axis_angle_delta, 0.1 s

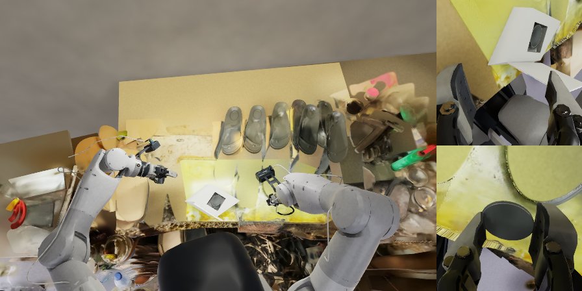R 396 -265 52, 23 9 -97, 37 -93 0, 42. L 508 137 122, 0 -72 -70, -22 -68 70, 69. Camera 22 -23 1226, 48 -3 -88, -10 -100 -2

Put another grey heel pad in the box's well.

right position: 0.4 3.6 1.0; rotation: 0.00 -0.01 1.00 5.9; gripper: 0.0
left position: 0.0 0.0 0.0; rotation: 0.97 -0.24 0.03 0.1; gripper: 7.0
